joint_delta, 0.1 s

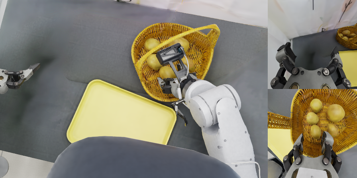R joints -73 -73 61 -103 -63 -4 69, 409 -45 85, 37 44 -82, 62 -77 -13, 63. L joints 118 -86 -123 -125 64 -38 -21, 350 357 229, 93 -23 -28, -24 -97 0, 121. Camera 191 13 1034, 16 4 -99, 23 -97 0

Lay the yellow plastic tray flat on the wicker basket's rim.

R416526543378519545492488
